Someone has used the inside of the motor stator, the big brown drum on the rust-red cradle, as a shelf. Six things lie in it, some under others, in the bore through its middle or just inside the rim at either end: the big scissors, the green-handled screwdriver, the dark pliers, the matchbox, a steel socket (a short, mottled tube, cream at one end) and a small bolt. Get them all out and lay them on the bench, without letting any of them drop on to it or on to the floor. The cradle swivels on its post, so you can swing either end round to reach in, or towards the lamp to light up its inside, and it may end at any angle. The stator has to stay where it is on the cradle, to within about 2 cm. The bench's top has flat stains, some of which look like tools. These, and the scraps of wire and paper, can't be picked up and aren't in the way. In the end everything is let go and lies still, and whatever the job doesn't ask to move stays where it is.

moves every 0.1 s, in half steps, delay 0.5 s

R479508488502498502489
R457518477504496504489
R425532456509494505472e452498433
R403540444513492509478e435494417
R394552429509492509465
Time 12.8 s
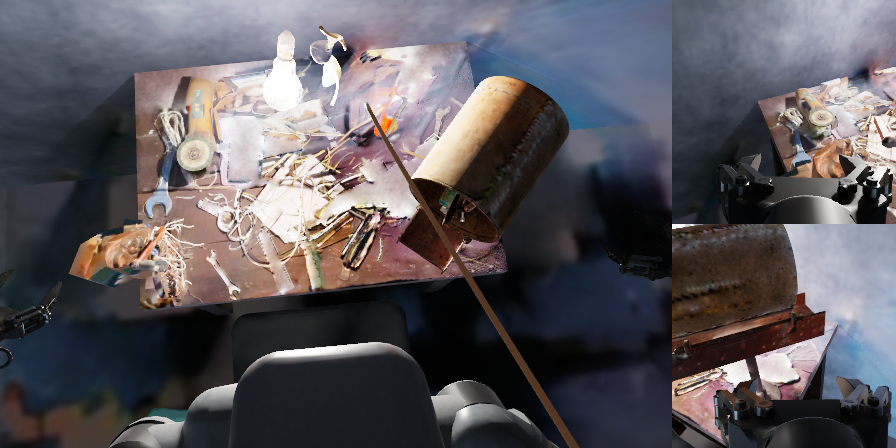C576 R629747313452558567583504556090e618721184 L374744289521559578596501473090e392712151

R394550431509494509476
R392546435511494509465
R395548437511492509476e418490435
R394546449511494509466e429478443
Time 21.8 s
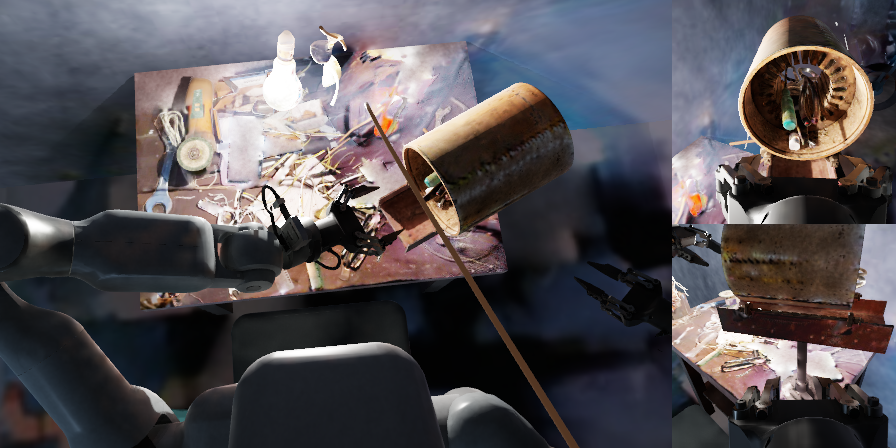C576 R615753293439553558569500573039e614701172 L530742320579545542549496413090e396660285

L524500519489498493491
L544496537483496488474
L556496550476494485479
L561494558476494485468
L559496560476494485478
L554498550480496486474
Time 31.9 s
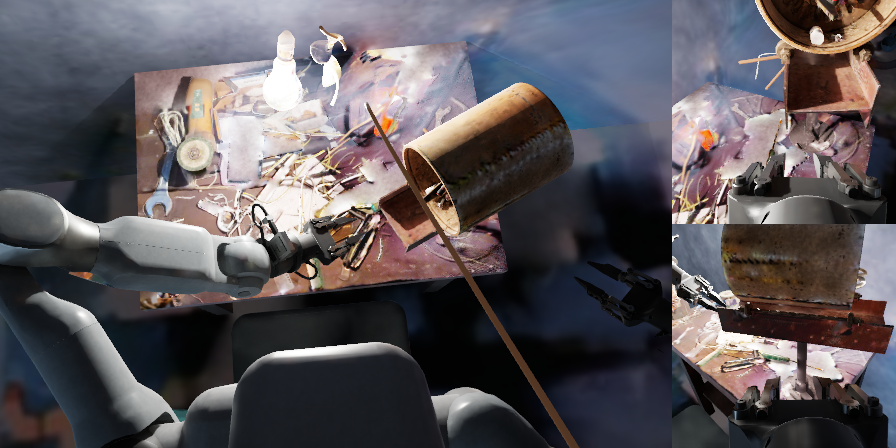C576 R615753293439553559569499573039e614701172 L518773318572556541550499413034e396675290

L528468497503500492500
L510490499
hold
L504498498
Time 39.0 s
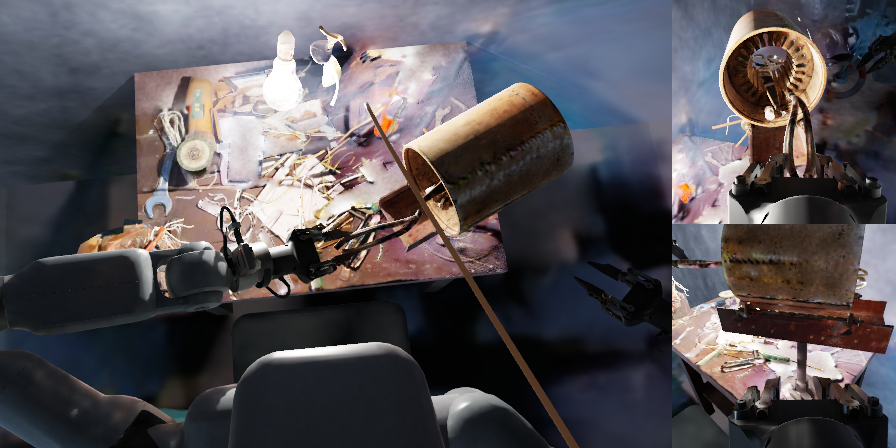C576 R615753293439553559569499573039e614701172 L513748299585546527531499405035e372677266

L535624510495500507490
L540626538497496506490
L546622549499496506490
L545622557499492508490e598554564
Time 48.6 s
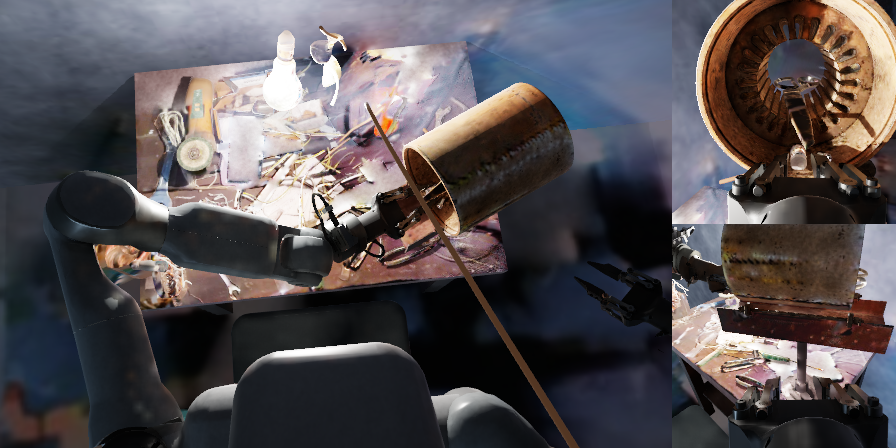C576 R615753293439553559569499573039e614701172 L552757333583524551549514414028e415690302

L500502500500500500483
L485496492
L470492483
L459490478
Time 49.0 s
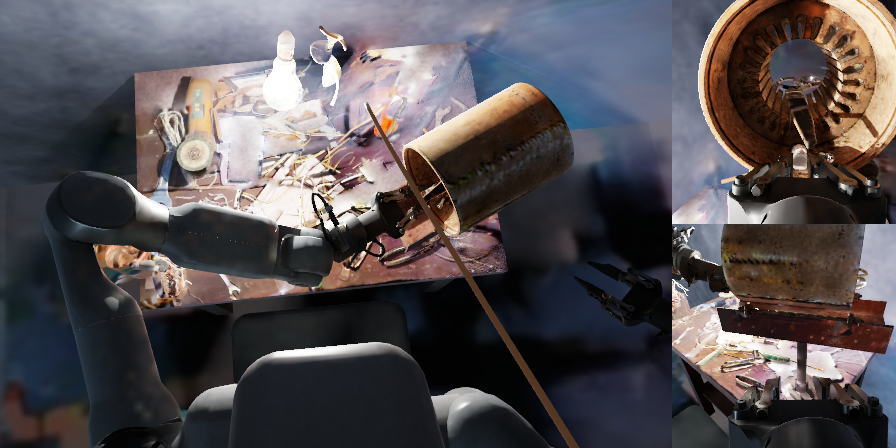C576 R615753293439553559569499573039e614701172 L552757333582524552550514414017e414689301

L461490478e456498481
L476494486e470504487
L493498493
L502498496
hold
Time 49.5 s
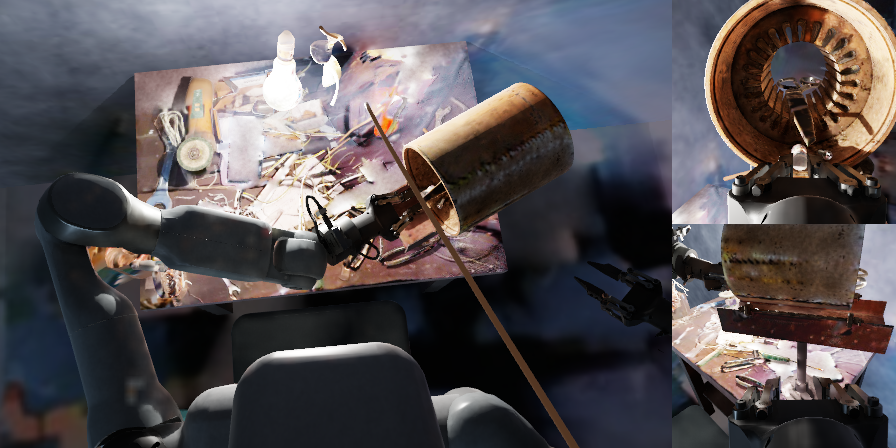C576 R615753293439553559569499573039e614701172 L547756330582524552550514414017e411689300

hold
hold
L476496486496500500490
L453492475492500499490
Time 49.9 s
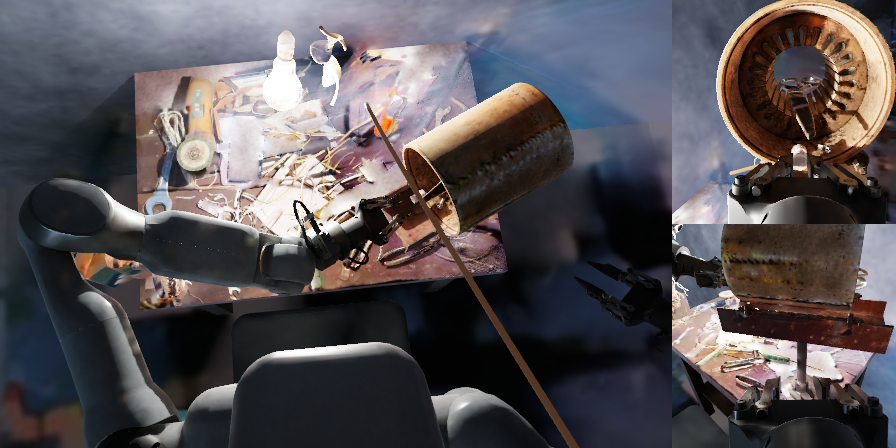C576 R615753293439553559569499573039e614701172 L544755329582524552550514414017e406688298

L417498473486500502490
L394510473480500504490
L390536502475498509490
L398558523473498513490
L421580551481498514490
L442594563487498513490
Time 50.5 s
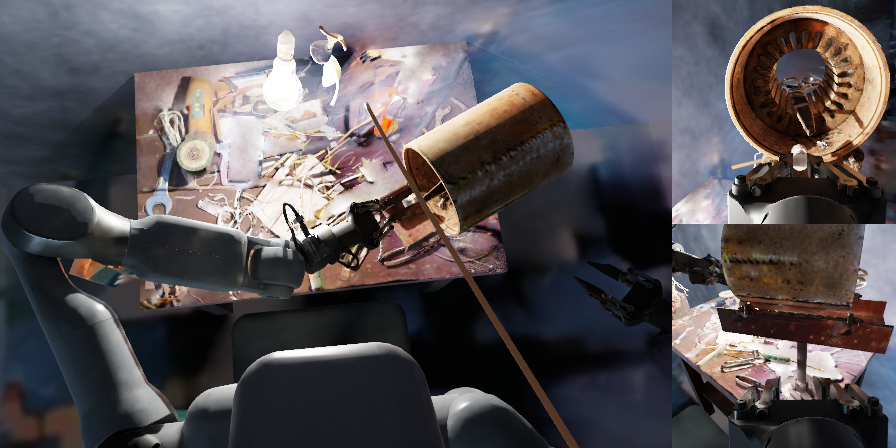C576 R615753293439553559569499573039e614701172 L535754325583526550549509413017e398686293

L467614566491498513490
L481622566495498513490
L489624566497498512490
L489622568497498510490
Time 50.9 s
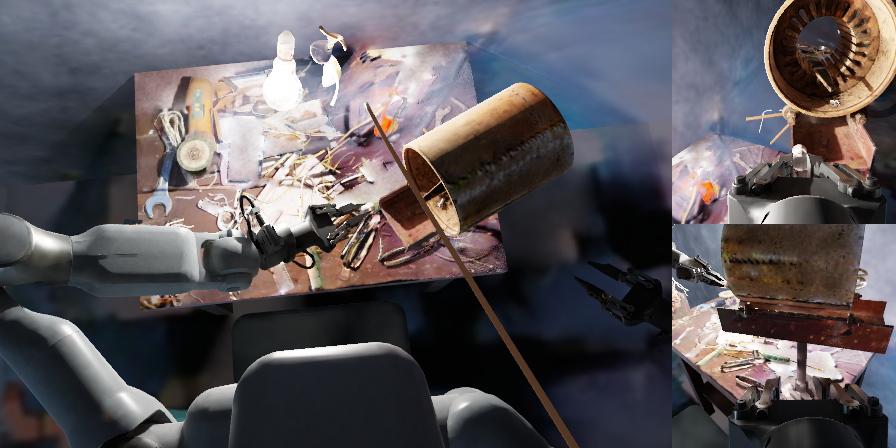C576 R615753293439553559569499573039e614701172 L515767329580541543549498413017e387684285

L501618568499500508490
L511616567499498508490
L533610565499498506490e589564541
L549602565e600568535
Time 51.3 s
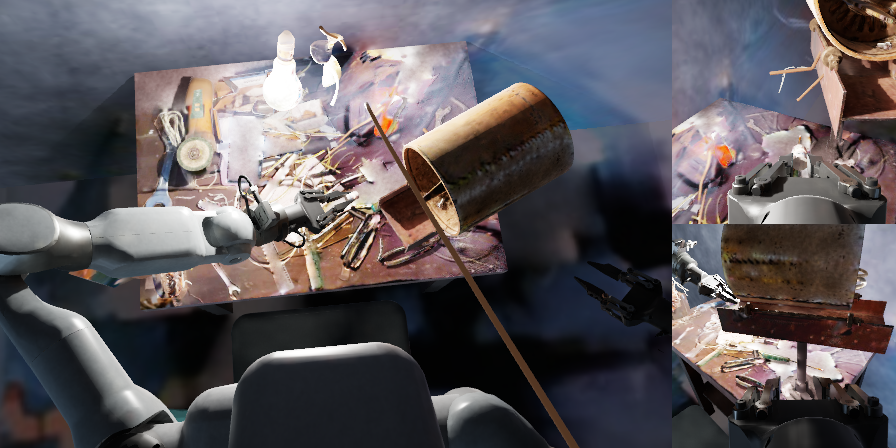C576 R615753293439553559569499573039e614701172 L513787340577549542549498413017e392690290

L557594560
L550594557
L530568539
L513542525
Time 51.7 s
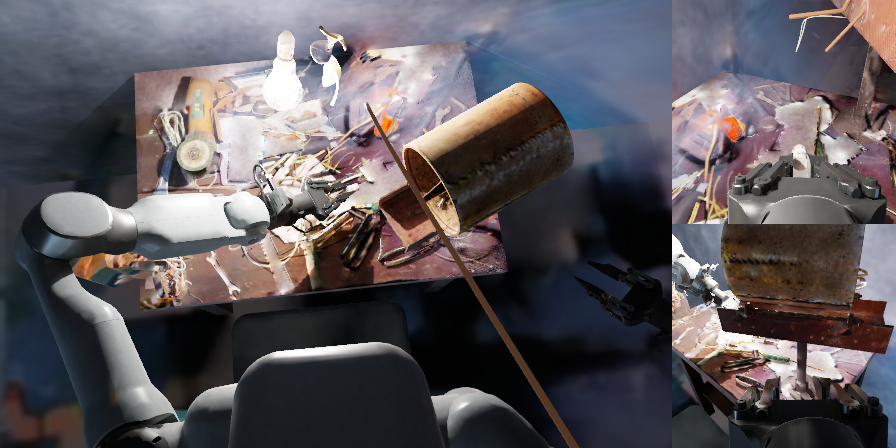C576 R615753293439553559569499573039e614701172 L516810351574553541549498413017e406704297

L498530516
L499528506
L498518502
L498508502e510498503
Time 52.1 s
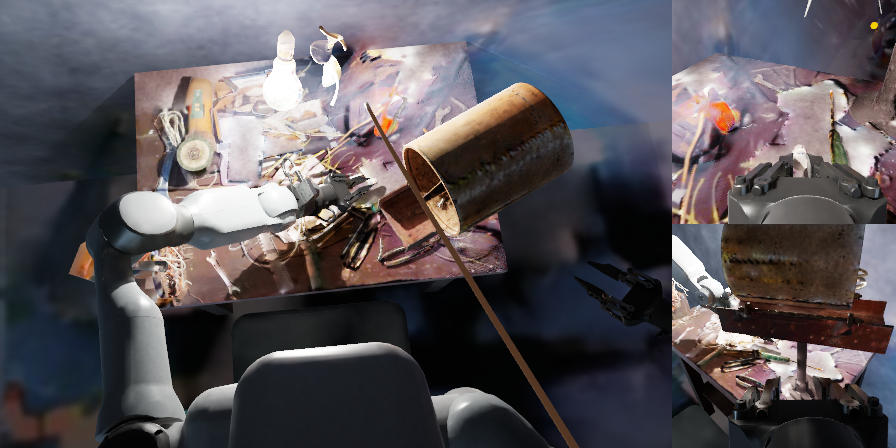C576 R615753293439553559569499573039e614701172 L528827360574553540548499412017e422717300

Le509492505
hold
L496498502
L496498502
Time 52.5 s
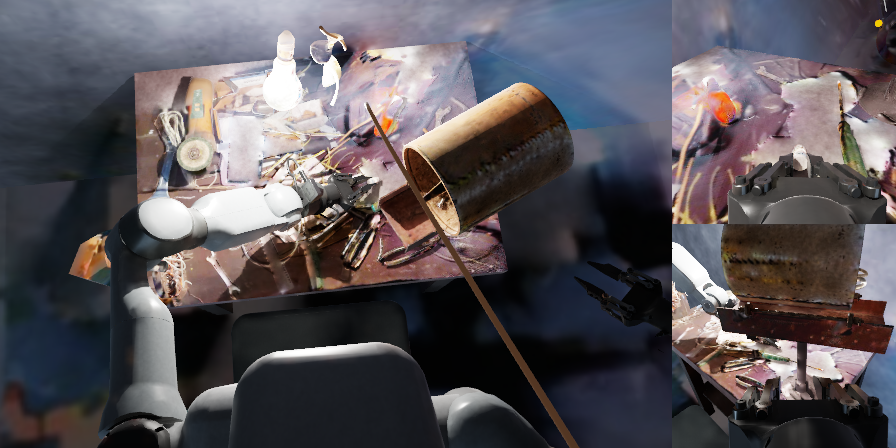C576 R615753293439553559569499573039e614701172 L528832362574553541549499413017e426722300

L496498504
hold
hold
L498500502500500502515
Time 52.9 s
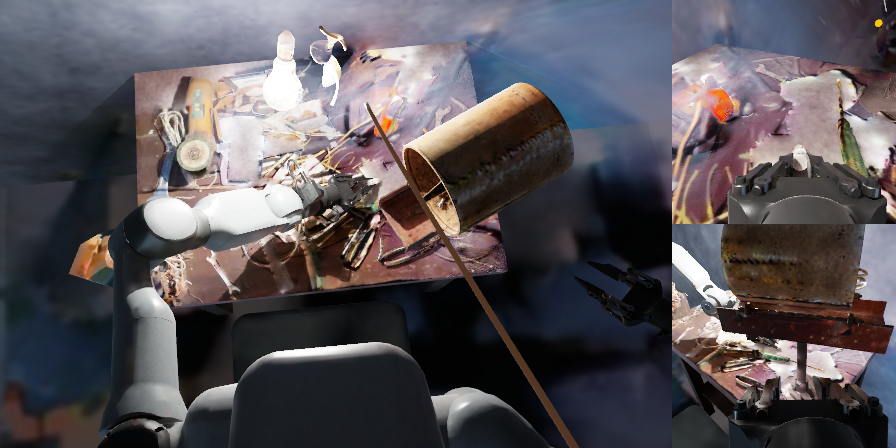C576 R615753293439553559569499573039e614701172 L528832362574553541549499413017e427722300

L498500502500500502515
L500500500500500500513
L500500500
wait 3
L489476493
L476450486
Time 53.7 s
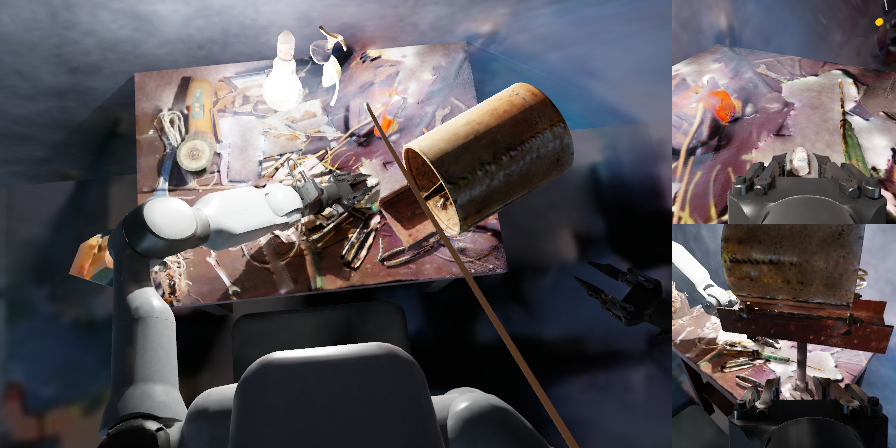C576 R615753293439553559569499573039e614701172 L528832362574554541549500413031e426720300

L468432467
L468430447
L471428415
L467424401
L470420395
L474418394
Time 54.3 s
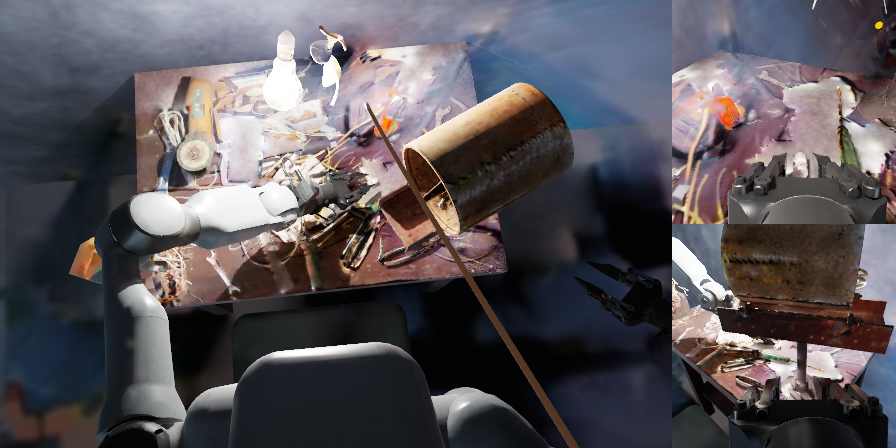C576 R615753293439553559569499573039e614701172 L523824360573553543550500414031e420713300

L487412403
L498408408e468424479
L517398416e480424484
L524394421
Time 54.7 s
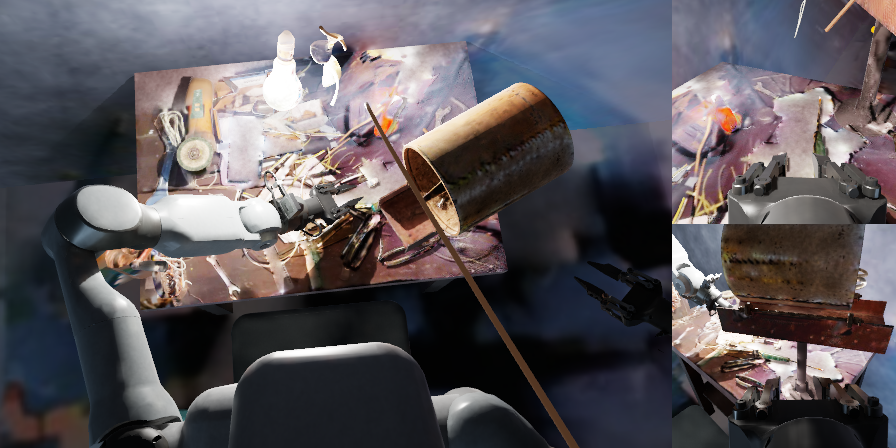C576 R615753293439553559569499573039e614701172 L516809344573553542550500414031e408699298

L532390426
L536388428
L546392439499496494500
L555398452497490490500
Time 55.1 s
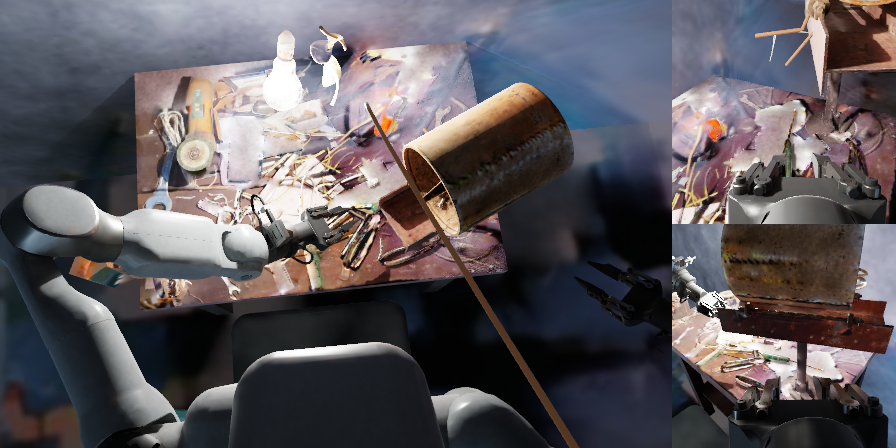C576 R615753293439553559569499573039e614701172 L515791327573554542550500413031e400684294

L574410476494480483494
L590416494491472477494
L578438499490474479492
L564452499492482483495
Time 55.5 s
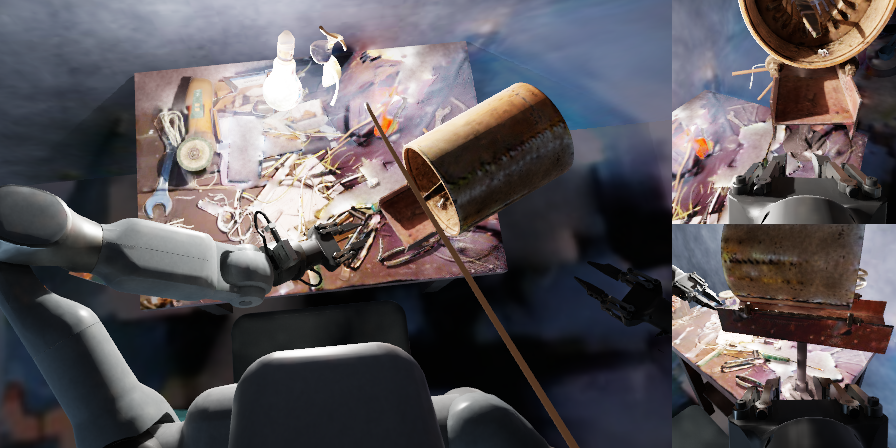C576 R615753293439553559569499573039e614701172 L521769314573553543552498415031e400674293

L533476504497490492500
L512490503
Le494512501
Le494512501
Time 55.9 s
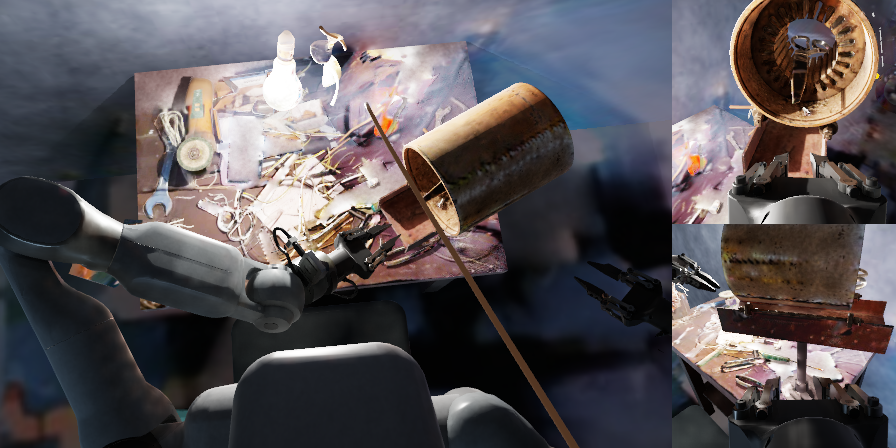C576 R615753293439553559569499573039e614701172 L537753312570546554566485427024e408674297

hold
hold
hold
hold
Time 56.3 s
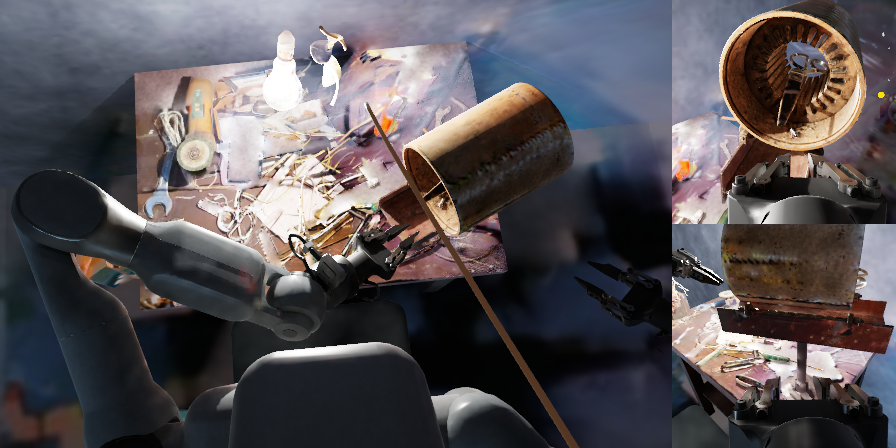C576 R615753293439553559569499573039e614701172 L540751312570545555568483429022e412677299

hold
L518508518496492498500
L538514534492482499500
L549518539492484499500
L549518541494488497500e542554518
L537522540496492498500e523558512
L530522531
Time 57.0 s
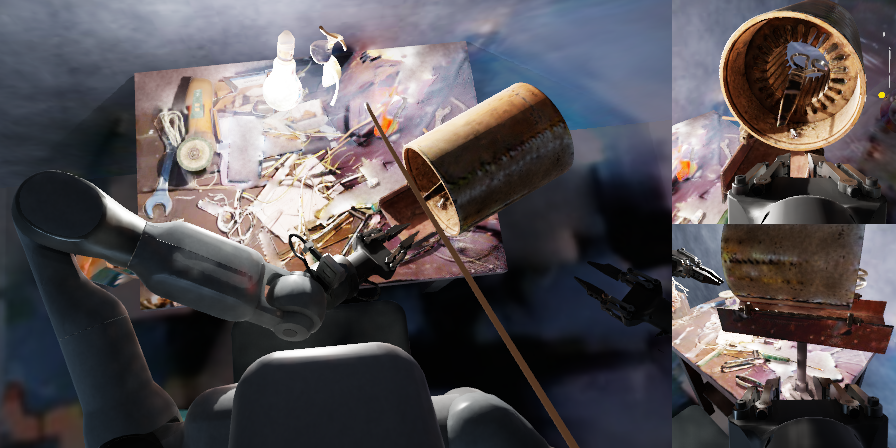C576 R615753293439553559569499573039e614701172 L541751314568546557570482430022e414679300

L525518527
L525518525
L514512515e504530502
L504506504e498526500
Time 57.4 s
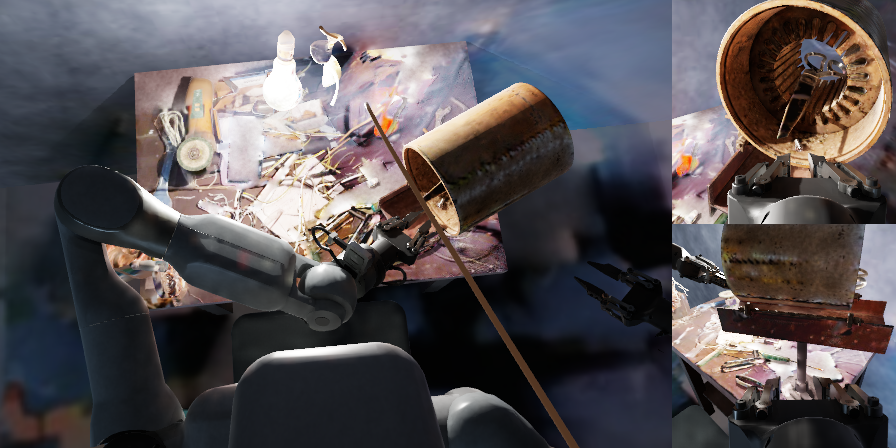C576 R615753293439553559569499573039e614701172 L550756322563548561576478438022e422687304

hold
hold
hold
hold
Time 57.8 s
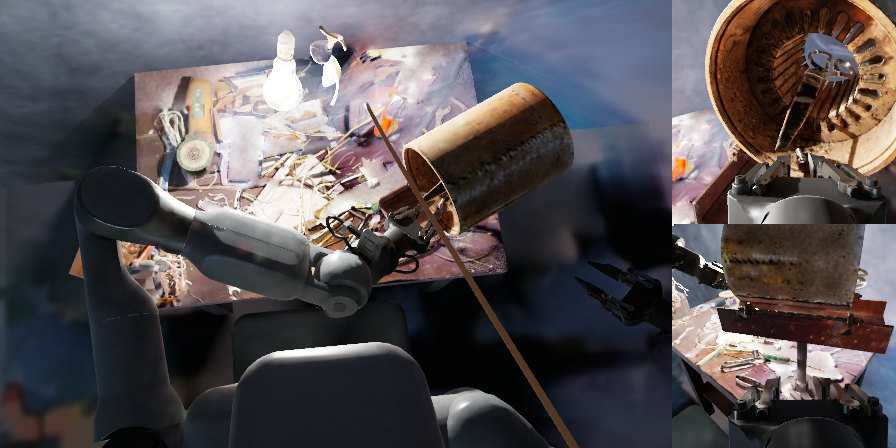C576 R615753293439553559569499573039e614701172 L554758326563548561576479438022e424691304

L500500498500500500478
L500500500500500500478
L502500500498500500487
L502500498498500500492
L500500500500500500492
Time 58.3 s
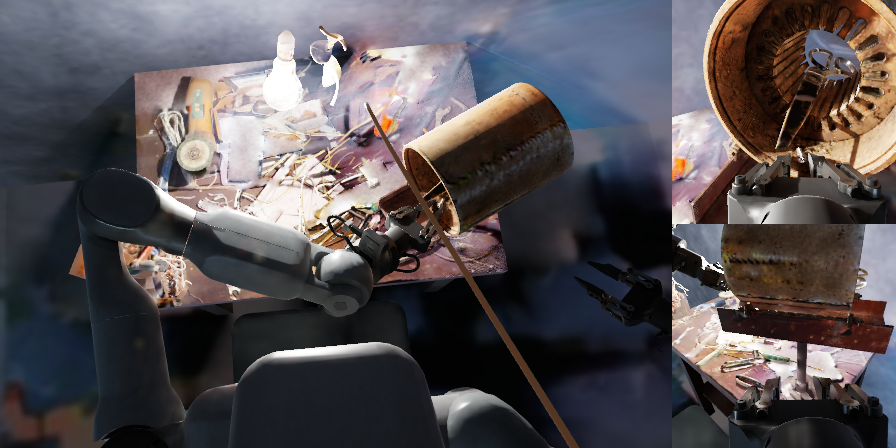C576 R615753293439553559569499573039e614701172 L554758326563548561576478438022e424694304

L500500500500500500492
L491492487
L479484476
L477478470
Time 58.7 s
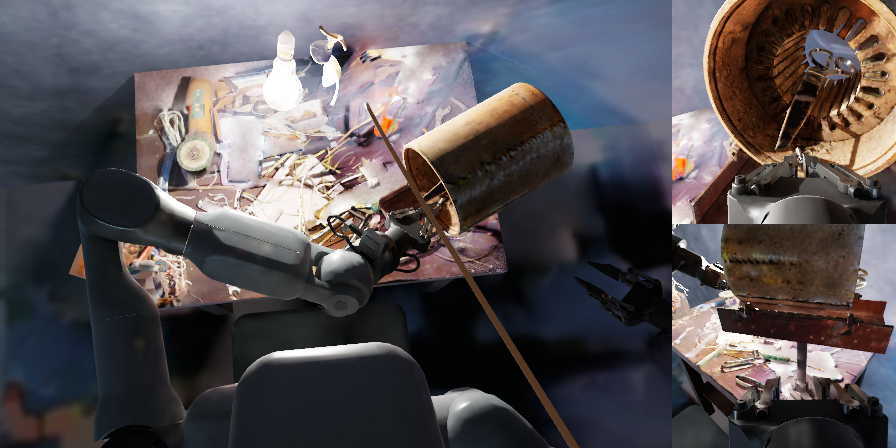C576 R615753293439553559569499573039e614701172 L554758326563548561576478439009e424694304

L477478470e473506493
L486486481e481512494
L497496490
hold
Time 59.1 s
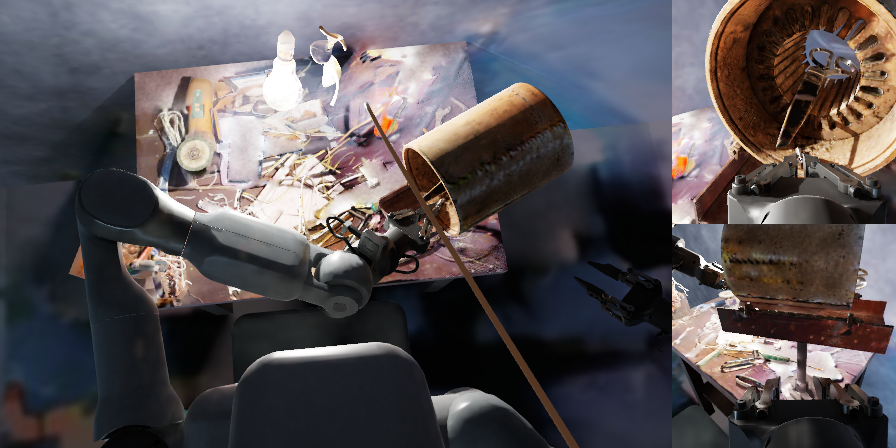C576 R615753293439553559569499573039e614701172 L552757324563548561576478439009e423693304

hold
hold
L480494482502506502492
L458490466506510503492
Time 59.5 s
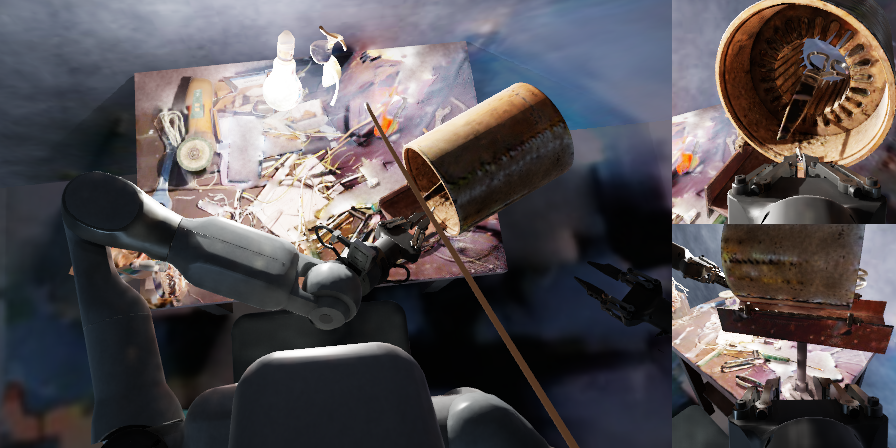C576 R615753293439553559569499573039e614701172 L549754321563548561576478439009e418693303

L428502448511518507492
L410518433513526511492
L403554444512528515492
L413580457512528517492
L434610487506520515492
L456622505502514514492
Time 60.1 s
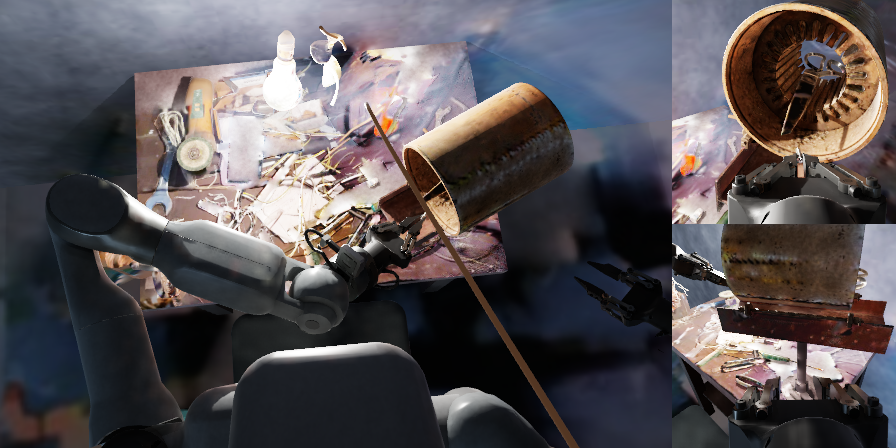C576 R615753293439553559569499573039e614701172 L542753315567546559572483432009e410691300

L475632525499510512492
L483636532499508510492
L496632541499508508492
L505630544499506508492
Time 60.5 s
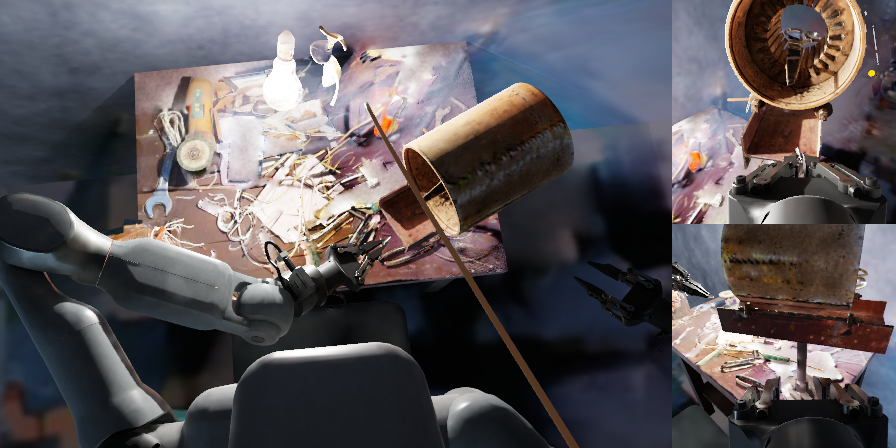C576 R615753293439553559569499573039e614701172 L526766307573548549558495418009e397689293

L522616554501504506492
L537610558e580550531
L552598571e592550530
L560596574
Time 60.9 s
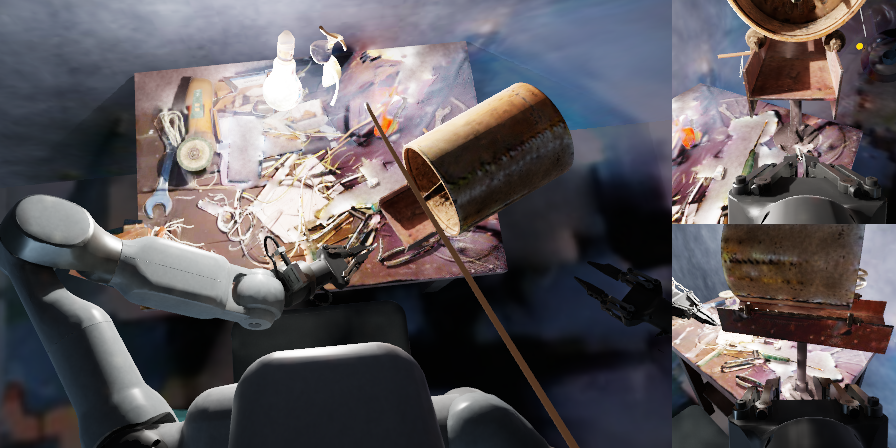C576 R615753293439553559569499573039e614701172 L524792311573553543551498414009e400697295

L558588574
L558580572
L534560551
L513542529
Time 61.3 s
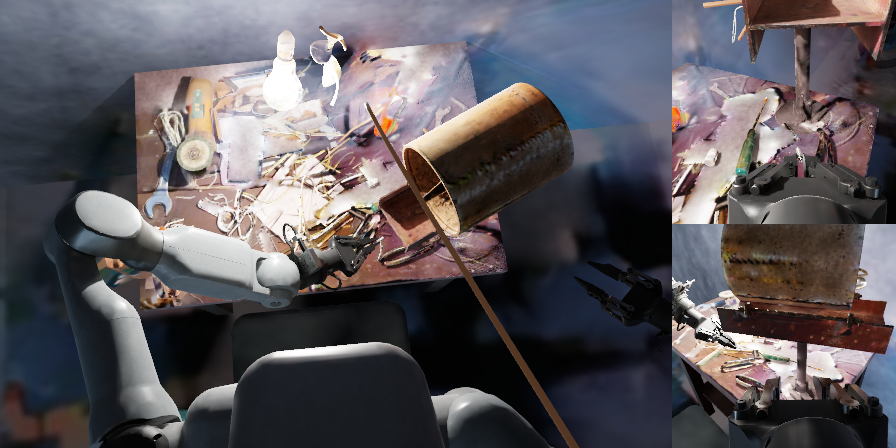C576 R615753293439553559569499573039e614701172 L532813322573554541549499413009e413709299

L501532510
L500528504e520510500
L498518500e514502502
L498508500
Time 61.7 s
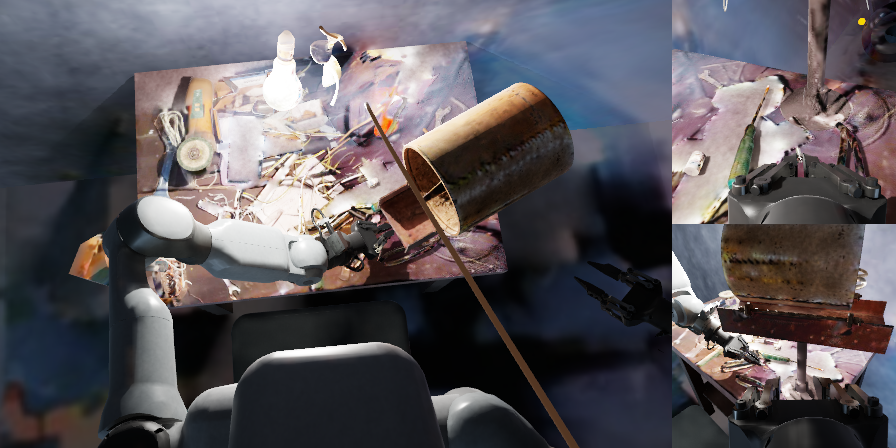C576 R615753293439553559569499573039e614701172 L543830334573555541549500413009e427721300

hold
hold
L498502500500502500515
L498502500500502500515
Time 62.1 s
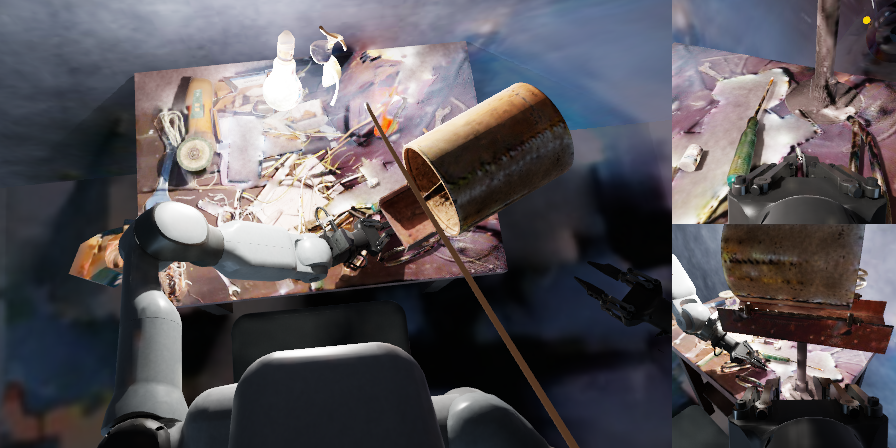C576 R615753293439553559569499573039e614701172 L543834335573554542550500413009e431724300

L498502502500500502512
hold
hold
hold
hold
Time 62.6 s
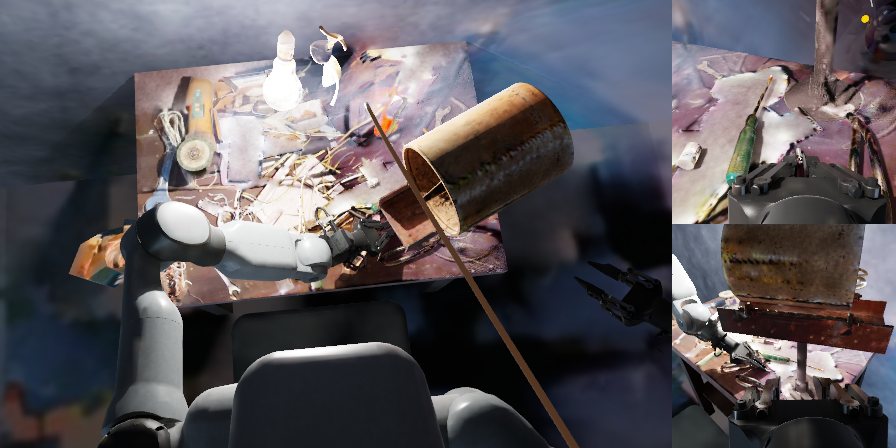C576 R615753293439553559569499573039e614701172 L543834335573554541549500413019e431724300

L487472495
L476446486
L478426464498498500500
L487420439
L500410407498498498490
L503404397498494500490
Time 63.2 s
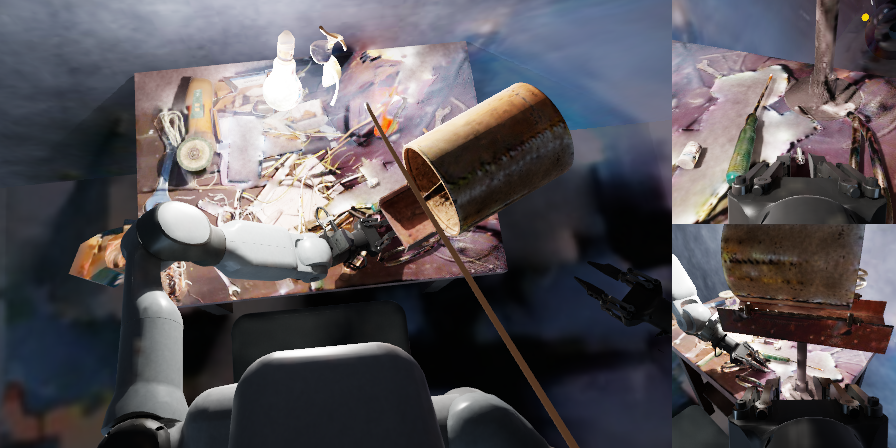C576 R615753293439553559569499573039e614701172 L542833334573555541549500413022e430721301

L507404384496496500488
L508402386496496498493
L510398406496496500489
L516394424496498500493
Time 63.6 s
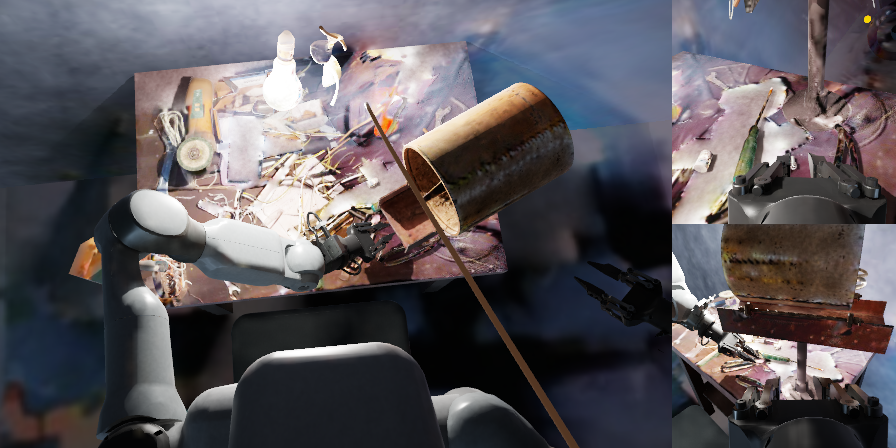C576 R615753293439553559569499573039e614701172 L537817326570556544553501415020e424711302

L531380466e490462501
L539374492e486460500
L531388523
L521410530
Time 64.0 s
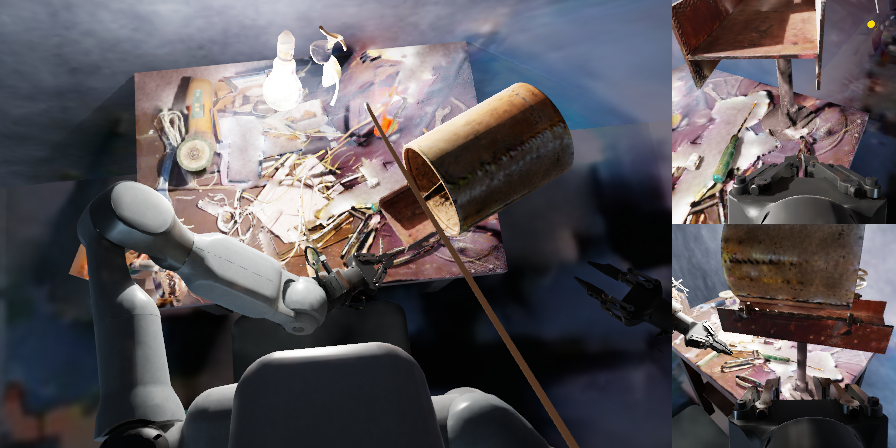C576 R615753293439553559569499573039e614701172 L537799306567558546557501418002e421703303

L498454536
L484478538e456504485
L466498542e443512480
L461500549
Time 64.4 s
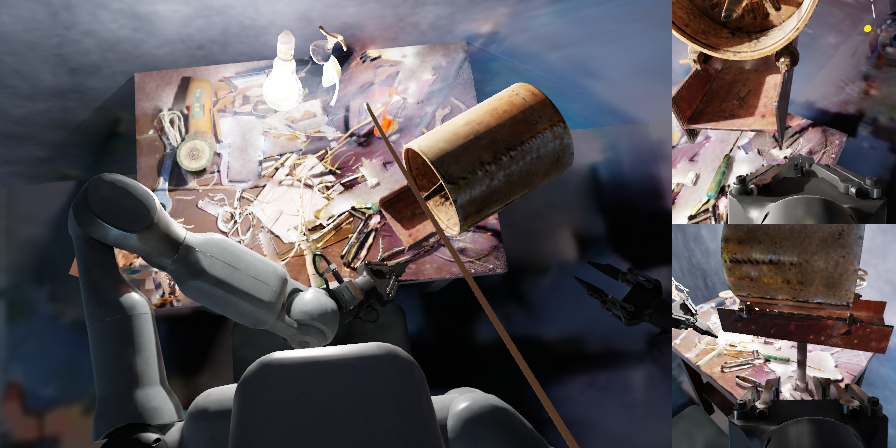C576 R615753293439553559569499573039e614701172 L543777303567559546557500418000e419696303

L453500568
L449500582
L452500592504488500500
L458500595504482500500
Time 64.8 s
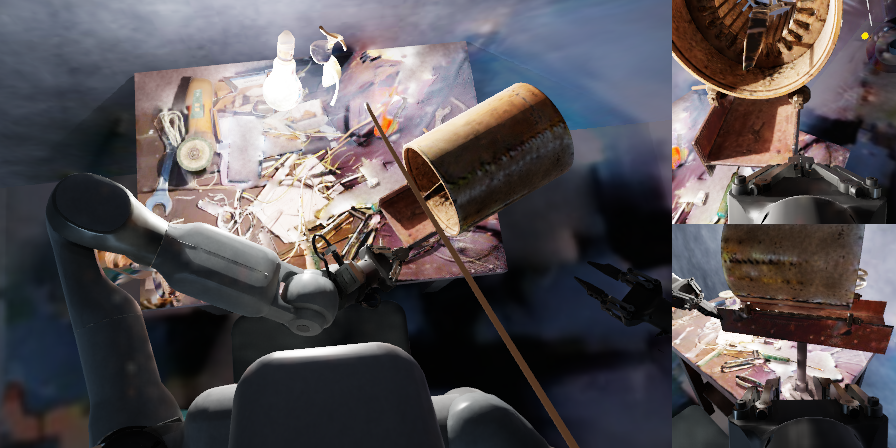C576 R615753293439553559569499573039e614701172 L541771308568559544555499417000e412691301

L468500594502482500500
L476500591500482500500
L484496594502482500500
L490496596502484500500
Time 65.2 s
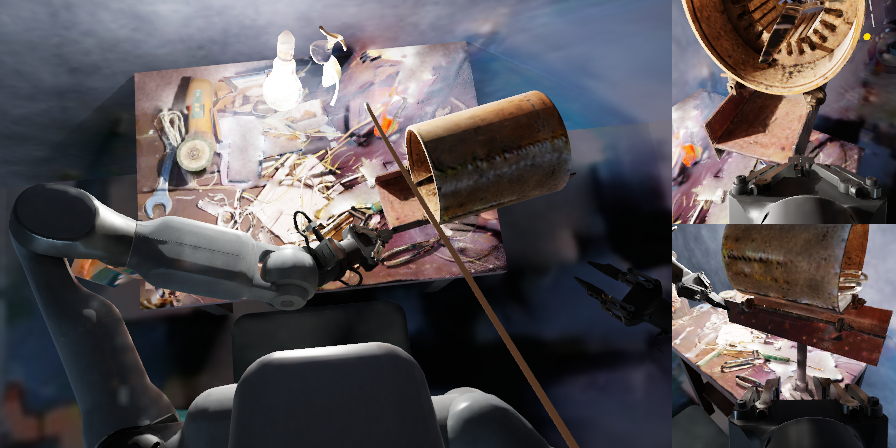C576 R615753293439553559569499573040e614701172 L532772321567558546557499418000e403690297

L503496596502484500500
L508496594502482500500
L512496577502486498500
L513496563502488498500
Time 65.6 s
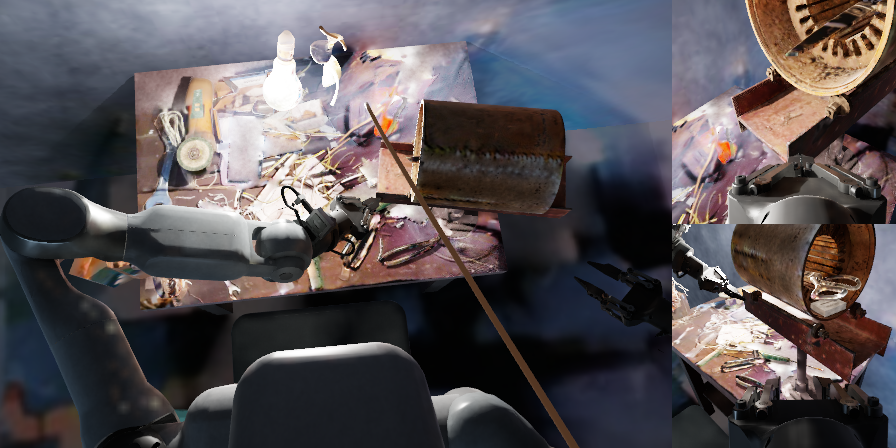C576 R615753293439553559569499573040e614701172 L527773338561559554566499425000e402689296

L508498533500494498500
L503496512
L500498502
hold
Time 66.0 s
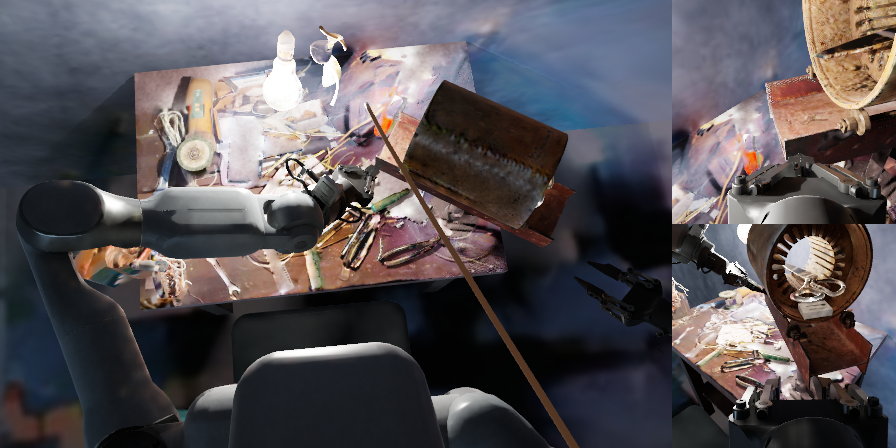C576 R615753293439553559569499573040e614701172 L528773354555558560574500433000e407690299

hold
hold
R488486523 L487484487500500500514
R477474549500496500500 L475472471500500500510
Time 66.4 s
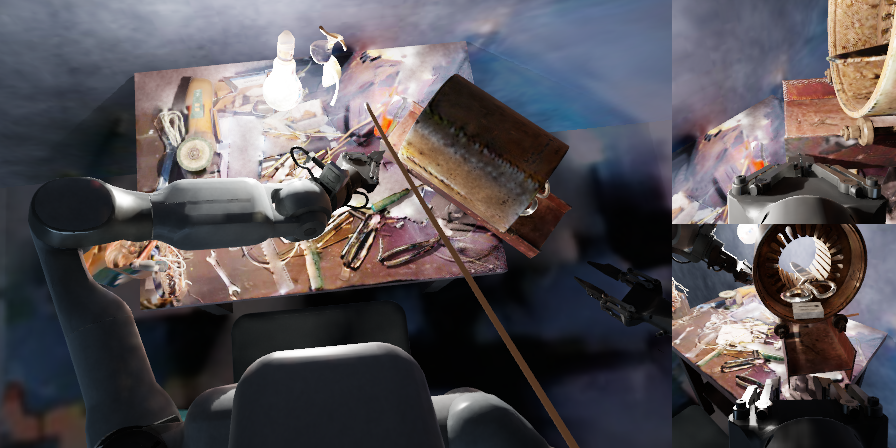C576 R615753293439553559569499573040e615701172 L529772358553558561576500434000e408691299

R455454589504490502500e549476559 L456448444500500500528
R443440619504488504500e561474584 L444432426500500500521
R445450601502486502500 L439424418502502500534
R456460577504488500500 L442424414502504500523
R478480541 L454440431500502498524
R492490517 L468454447500502498514
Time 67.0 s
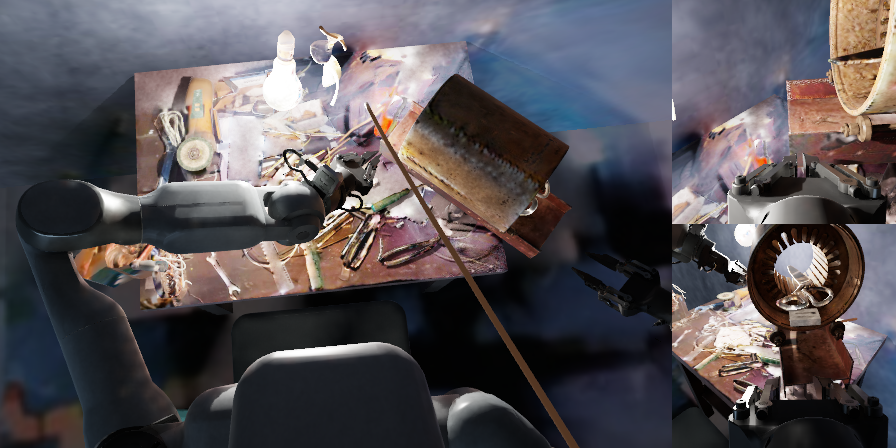C576 R612749302438552559568499573040e618700177 L524768353553558562576500435015e402688296

R498496504e502486502 L483478472500502500508
R500496502e502486502 L495488490
hold
R498496502
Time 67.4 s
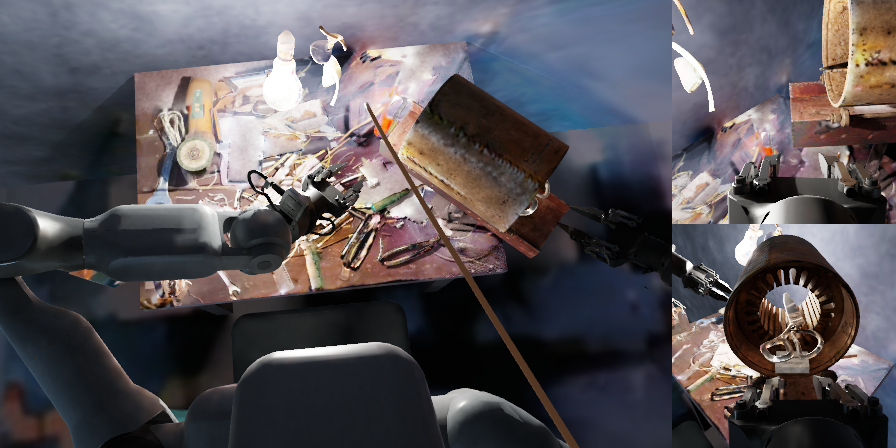C576 R604742317434551555563498578040e626697188 L511754339553558562576500435051e389681287

R498496502
R498496502
R498496502
R498496502
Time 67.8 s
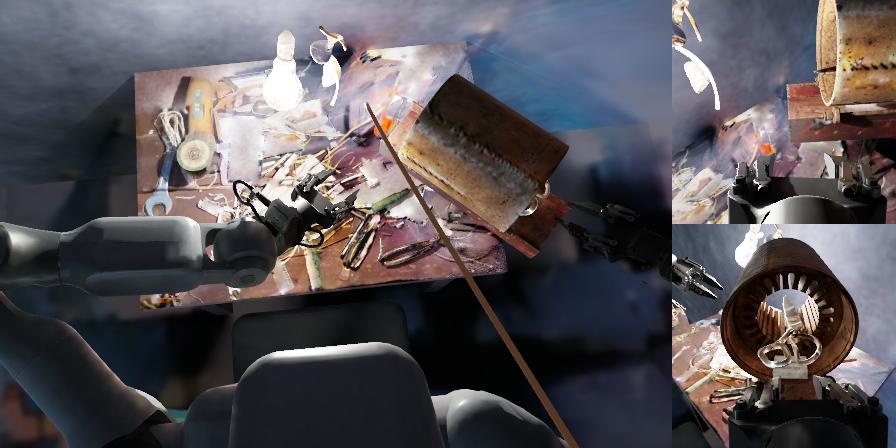C576 R604742317434551555563498578040e627696189 L509751335553558561576500434059e385678283

R498496502
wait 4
R482500516504500496500
R461500530505498491500
R427504550508494485500
R411508566512492479500
R399506567512490479494
R401506567512490479494
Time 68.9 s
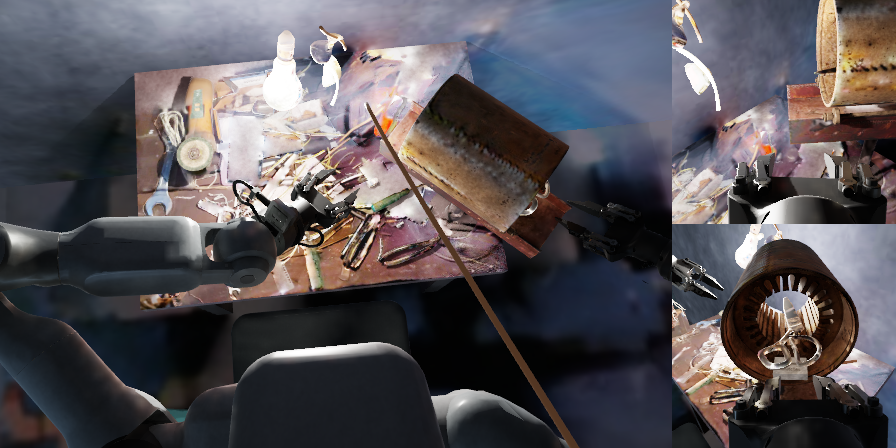C576 R604741319435551556564497577040e627696190 L509751335553558561576500435059e385678283

R427510548508492485495
R449516530505494491500
R476524519
R479526514
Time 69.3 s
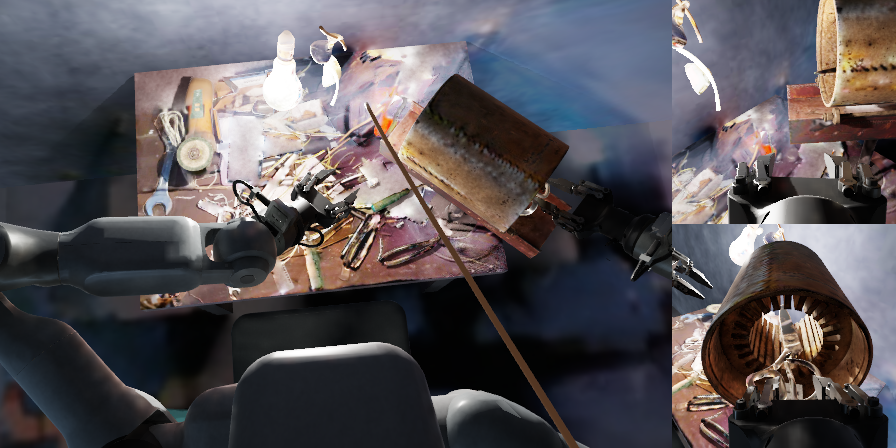C576 R589741332439554558561484578039e629696195 L509751335553558561576500435059e385678283

R485524514
R485524512
R490518505
R498512500
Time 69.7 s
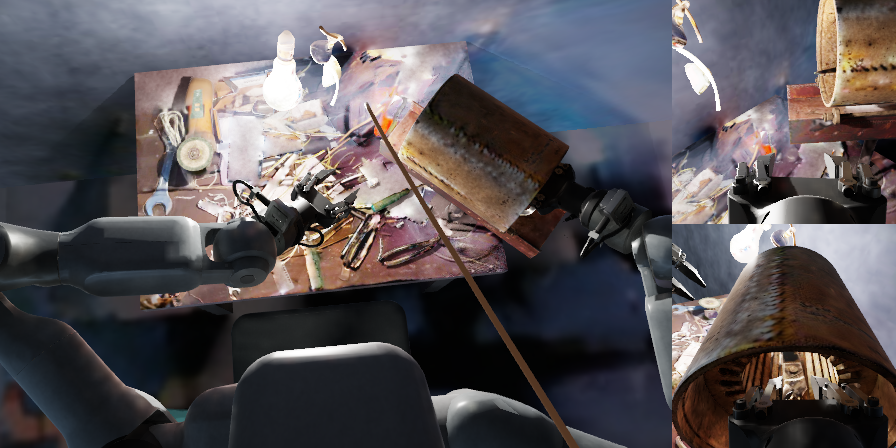C576 R578743340441555560557476578034e632696203 L509751335553558561576500435059e385678283

R502508498
R502508498
R502508498
R502508498
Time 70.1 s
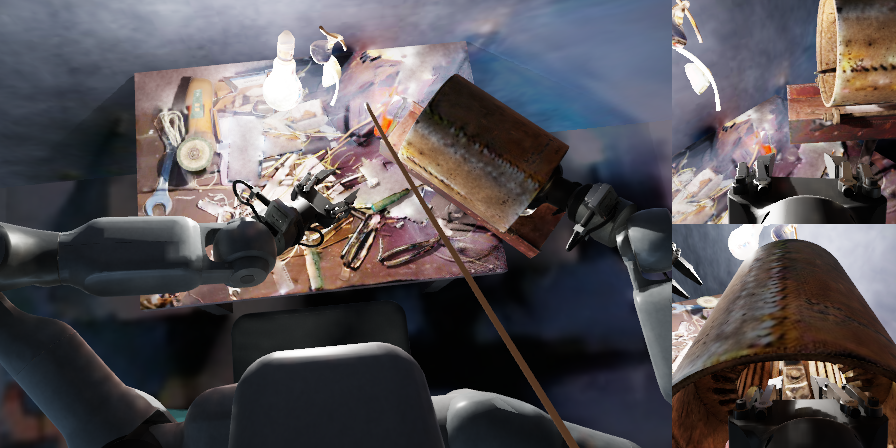C576 R575746343441555559557476579034e633696206 L509751335553558561576500435059e385678283

R502508498
R502504500
hold
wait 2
R502502500500500500466
